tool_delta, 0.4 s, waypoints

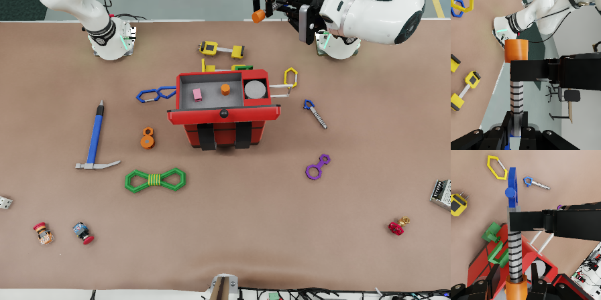R 96 580 621, 16 91 -38, 66 -38 -65, 43. L 152 593 657, -66 39 64, -16 -91 38, 16. Camera 1039, -2 94 33, 100 2 0

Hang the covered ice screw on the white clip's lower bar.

R487500501501498501501 L498503500499499500484
